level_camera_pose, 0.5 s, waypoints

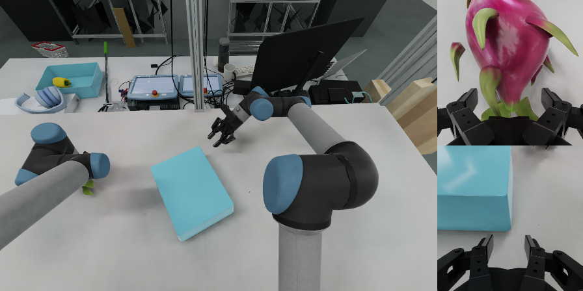R -6 736 501, -68 61 -40, -50 1 87, 43. L -555 760 327, -19 98 -6, 44 14 89, 85. Camera 812, 2 84 54, 100 -2 0
R498684375432561460450501587043 L361690332481598494544514589085

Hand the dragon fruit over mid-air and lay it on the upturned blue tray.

R498671373429564470488530594036 L361690332480598494544514589004
